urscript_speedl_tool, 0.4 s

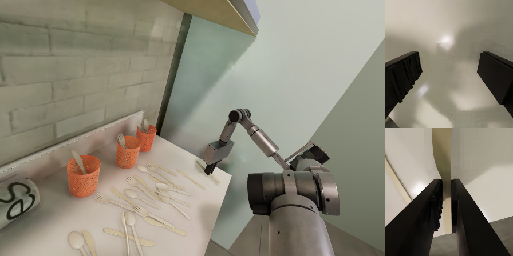R 251 535 656, -1 100 0, 72 0 69, 10. L -450 534 -238, 18 96 -20, -67 27 69, 72. Base. Head -50 36. Camera 575, 14 46 88, 95 -30 0

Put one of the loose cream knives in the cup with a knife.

speedl(in_tool([0.007, -0.019, -0.009, 0.00, 0.02, -0.02]), a=5) # right
rq_move(232) # right
speedl(in_tool([0.000, 0.000, 0.000, 0.00, 0.00, 0.00]), a=5) # left
rq_move(3) # left
set_base([0.000, 0.000, 0.000])
set_head([0.00, 0.00])
